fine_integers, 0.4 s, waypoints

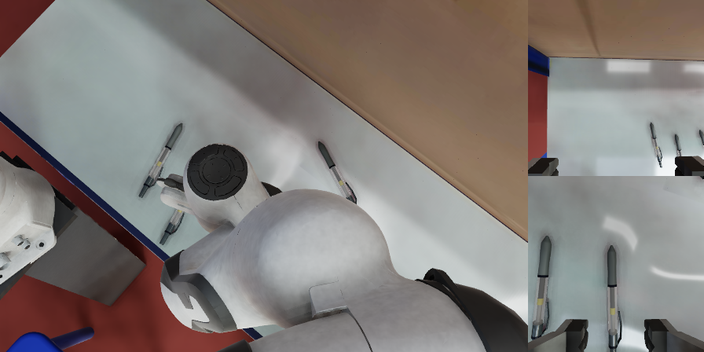R 204 11 79, 1 0 -100, 32 -95 0, 40. L 335 319 312, 1 0 -100, 2 -100 0, 78. Camera 77 -161 1063, 21 17 -96, 64 -77 0
20439,1143,7860,-30999,-5053,-180,3966,33479,31858,31241,31408,319,217,7798

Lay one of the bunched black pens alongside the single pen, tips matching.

20210,1887,6463,-30951,-5185,96,4004,33478,31858,31240,31408,319,216,7798
